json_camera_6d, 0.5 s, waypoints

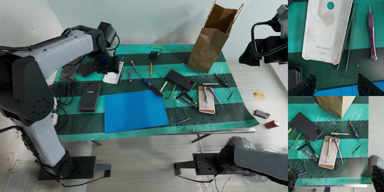R 355 -116 411, -2 0 100, 100 -4 2, 94. L -159 -119 650, 4 27 96, 100 -3 -3, 54. Camera 609, 1 -48 -88
{"right": {"position": [0.355, -0.116, 0.411], "rotation": [-0.043, -0.999, -0.003, 0.999, -0.043, 0.023], "gripper": 0.094}, "left": {"position": [-0.159, -0.119, 0.650], "rotation": [-0.017, -0.963, 0.270, 0.999, -0.027, -0.033], "gripper": 0.054}}

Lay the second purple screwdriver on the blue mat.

{"right": {"position": [0.354, -0.116, 0.411], "rotation": [-0.043, -0.999, -0.003, 0.999, -0.043, 0.023], "gripper": 0.094}, "left": {"position": [-0.081, -0.154, 0.696], "rotation": [-0.199, -0.916, 0.349, 0.980, -0.193, 0.053], "gripper": 0.026}}
